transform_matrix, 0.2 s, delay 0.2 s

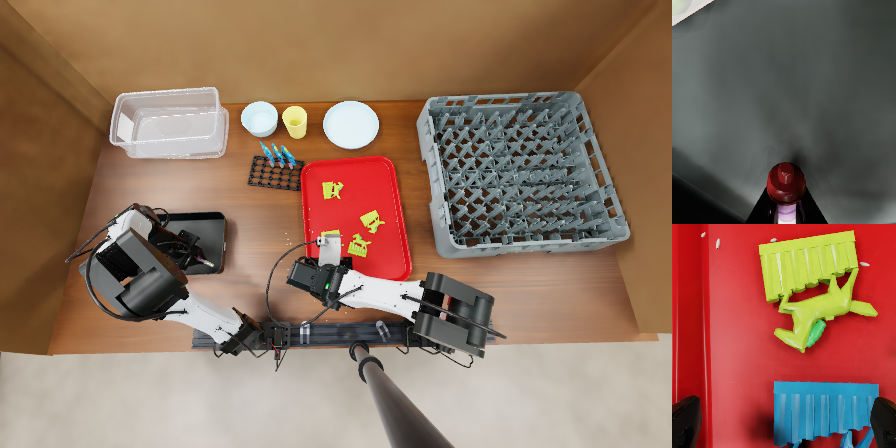R 195 48 40, 52 4 -85, 1 -100 -4, 77. L 211 416 18, -14 -26 -95, 90 -44 -1, 10. Camera 29 30 895, 31 -1 -95, -2 -100 0
right matrix: 0.856 0.013 0.517 0.195 -0.012 -0.999 0.044 0.048 0.517 -0.044 -0.855 0.040; gripper: 0.077
left matrix: 0.415 0.899 -0.140 0.211 0.859 -0.438 -0.264 0.416 -0.299 -0.011 -0.954 0.018; gripper: 0.010

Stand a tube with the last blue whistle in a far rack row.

right matrix: 0.866 0.005 0.499 0.194 0.007 -1.000 -0.001 0.032 0.499 0.004 -0.866 0.014; gripper: 0.078
left matrix: 0.415 0.899 -0.141 0.211 0.859 -0.438 -0.263 0.416 -0.298 -0.011 -0.954 0.018; gripper: 0.004
